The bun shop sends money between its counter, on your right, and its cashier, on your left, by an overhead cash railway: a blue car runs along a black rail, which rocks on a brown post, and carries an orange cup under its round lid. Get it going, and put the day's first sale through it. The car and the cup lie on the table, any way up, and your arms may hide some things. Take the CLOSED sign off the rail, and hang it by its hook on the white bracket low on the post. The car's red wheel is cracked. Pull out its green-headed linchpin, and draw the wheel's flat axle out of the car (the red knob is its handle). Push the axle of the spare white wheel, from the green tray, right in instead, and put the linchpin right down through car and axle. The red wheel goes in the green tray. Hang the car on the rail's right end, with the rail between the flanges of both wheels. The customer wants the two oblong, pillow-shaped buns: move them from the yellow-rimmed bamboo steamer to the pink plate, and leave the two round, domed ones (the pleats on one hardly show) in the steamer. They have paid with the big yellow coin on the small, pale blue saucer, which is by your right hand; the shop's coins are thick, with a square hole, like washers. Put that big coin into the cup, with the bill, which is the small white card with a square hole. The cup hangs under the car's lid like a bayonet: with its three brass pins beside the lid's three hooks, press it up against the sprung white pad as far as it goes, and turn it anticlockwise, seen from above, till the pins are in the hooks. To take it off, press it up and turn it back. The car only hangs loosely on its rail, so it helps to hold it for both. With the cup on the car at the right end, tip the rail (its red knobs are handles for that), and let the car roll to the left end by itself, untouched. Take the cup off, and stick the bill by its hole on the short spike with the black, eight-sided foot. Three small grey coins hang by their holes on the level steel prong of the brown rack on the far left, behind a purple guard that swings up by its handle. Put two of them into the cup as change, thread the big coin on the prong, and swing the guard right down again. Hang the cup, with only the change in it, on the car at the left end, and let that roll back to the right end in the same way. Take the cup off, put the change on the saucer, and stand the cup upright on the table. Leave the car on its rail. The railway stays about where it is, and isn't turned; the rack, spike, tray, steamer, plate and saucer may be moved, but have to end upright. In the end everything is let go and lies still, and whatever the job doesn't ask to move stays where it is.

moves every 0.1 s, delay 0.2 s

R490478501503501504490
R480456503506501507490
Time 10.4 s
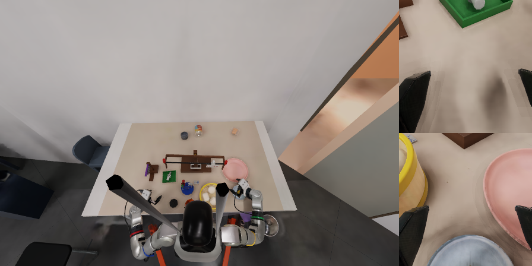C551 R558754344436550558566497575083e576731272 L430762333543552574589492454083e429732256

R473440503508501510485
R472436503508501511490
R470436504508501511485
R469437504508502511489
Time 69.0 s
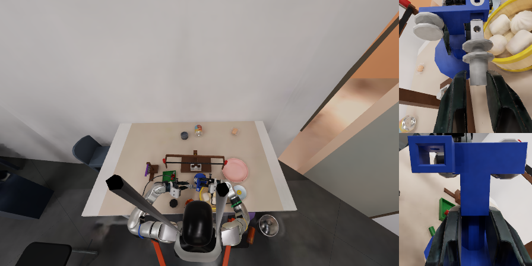C551 R497726338401500514510432573020e563736292 L488724331592533522491571430015e422717282

L504501498
L504501498
L505501498
L506500498
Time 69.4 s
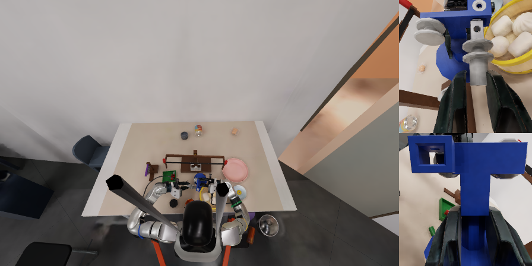C551 R497726338401500515510432573020e563736292 L489724330591533523492571430015e422717282

L507499497
L509499496
R499501498 L500500500500500500490
R498501498 L500500500
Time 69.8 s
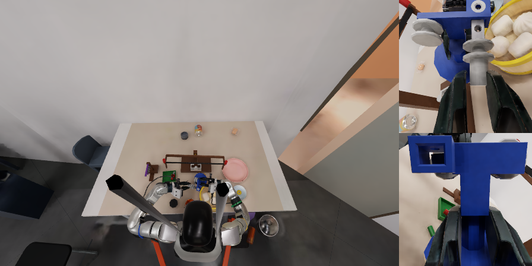C551 R498726339401501515511432573020e563736292 L490724331591535525492571430015e422717282

L497501503
L499501502
hold
hold
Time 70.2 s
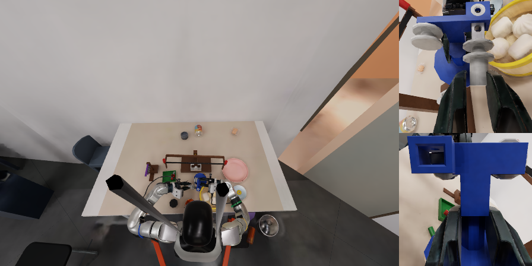C551 R498726338401500515511433573020e563736292 L490724330591534523491571430015e422717282

L502500500500498501490
L505499499
L506498498
L506498498500498501490
L507498498
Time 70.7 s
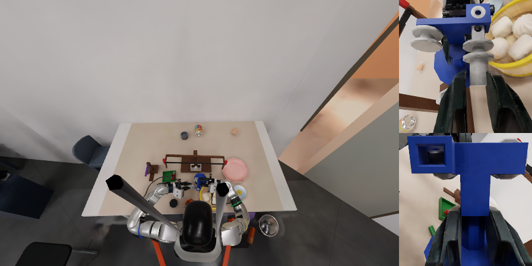C551 R498726338401500515511433573020e563736292 L492724330591535524492570429015e421716282

L506498498
L505499499
L505499499
L504499500
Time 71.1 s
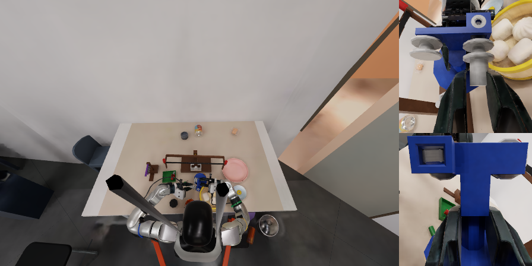C551 R498726338401500515511433573020e563736292 L493724329590536525492570429015e421715283

L502499500
hold
hold
L501499500501499499515
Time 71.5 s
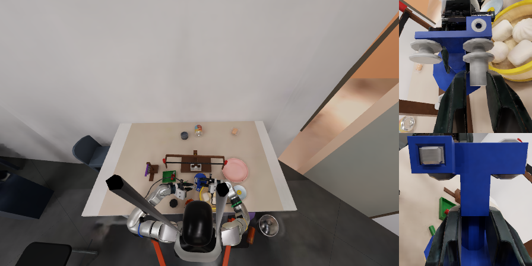C551 R498726338401501515511433573020e563736292 L494724329590536525492570429015e421715283

L501499500501499499515
L501499500501500500512
hold
hold
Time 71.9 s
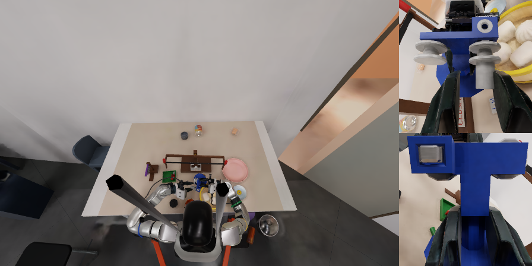C551 R497726338401500514510432573020e563736292 L494723329590535527494571429028e421715283

L499502500
hold
L495500499
L493498498
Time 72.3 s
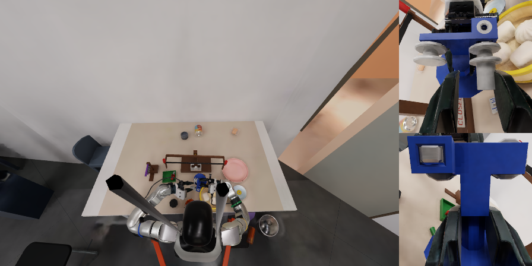C551 R497726338401500514510432573020e563736292 L494723329590535526493571430028e421715283

L491496497
L493493497
L493494497
L493493498
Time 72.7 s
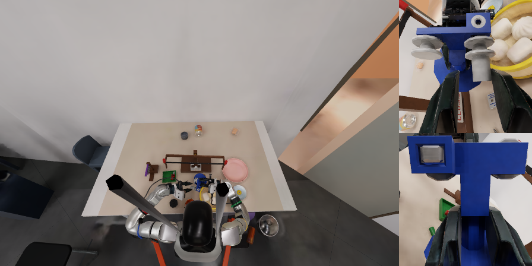C551 R497726338401500514510432573020e563736292 L492723328589537526492570429028e421714281

L493494498
L495495499
L498497500
L500498500
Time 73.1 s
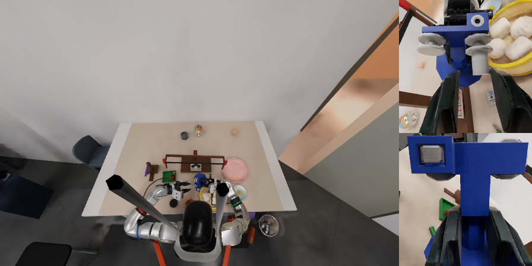C551 R497726338401500514510432573020e563736292 L490722327589536526492571430029e420713279

hold
hold
L490503501496497499500
L479508502491493498500
L477516507487489497500
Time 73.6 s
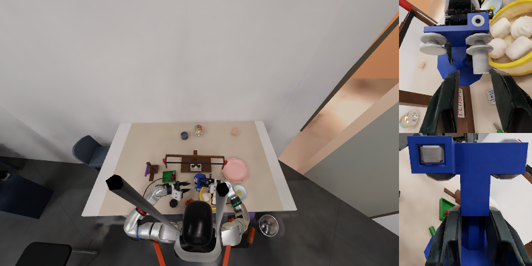C551 R497726338401500514510432573020e563736292 L489722327589536526493570429029e420713278

L482520512487487497500
L485524514485486497500
L485530514483485497500
L485530514482485497500
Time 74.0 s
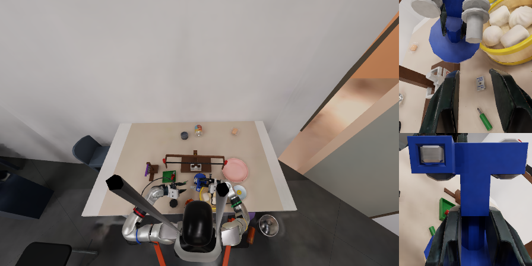C551 R497726338401500514510432573020e563736292 L482729330586539533505557418029e419713275

L485531514482485497500
L484531514482485497500
L485532513482485497500
L485531513482486497500
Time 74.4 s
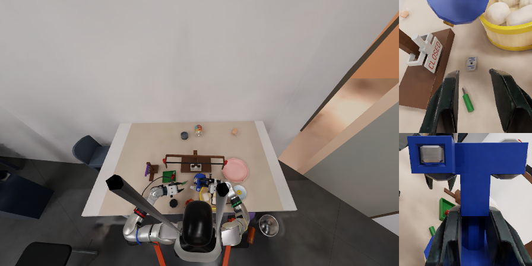C551 R497726338401500514510432573020e563736292 L476739335581544539522539410029e420715275

L485531513482486497500
L490522508488490498500
L491520506489491498500
L491518507490492498500
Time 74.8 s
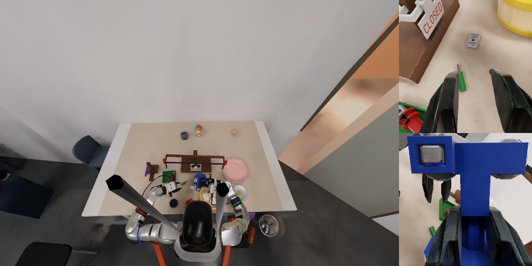C551 R497726338401500514510432573020e563736292 L472749340576550542537520409029e421718276

L491519508489491498500
L494512505493495499500
L496510503494496500500
L496509503495496499500
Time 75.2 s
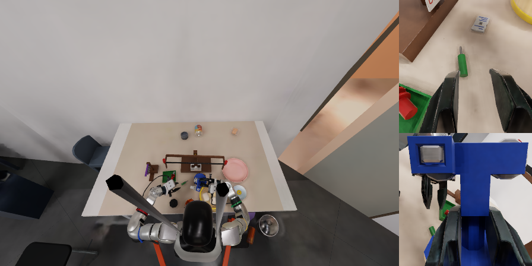C551 R497726338401500514510432573020e563736292 L469755342573553543546510412029e422720278

L497509503495496499500
L496508504495496499500
L497507504496496499500
L497507503496496499500
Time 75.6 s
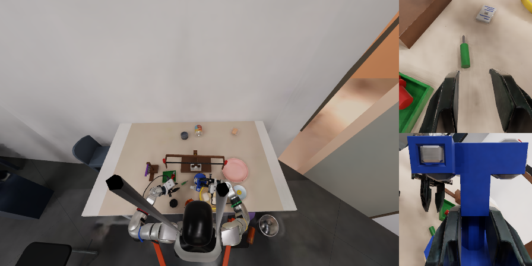C551 R497726338401500514510432573020e563736292 L467758343571556543550504413029e422722278

L497507503496496499500
L498505503497498500500
L500502502
hold
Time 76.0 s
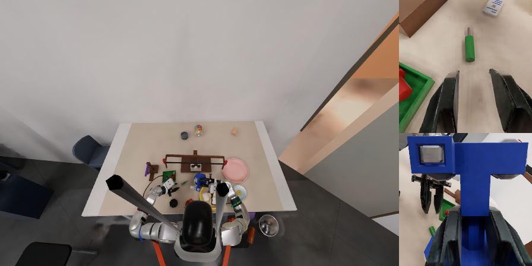C551 R497726338401500514510432573020e563736292 L466761344569557544554500416029e423722279

hold
hold
hold
L507504506501500499500
